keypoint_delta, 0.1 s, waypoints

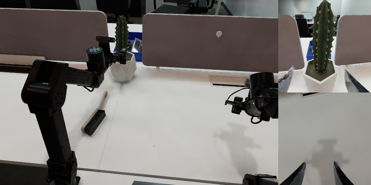R 398 530 509, 22 78 59, 94 0 -35, 50. L -119 448 819, 25 2 97, 97 0 -25, 87. Camera 698, 0 65 76, 100 0 0

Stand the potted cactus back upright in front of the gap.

done
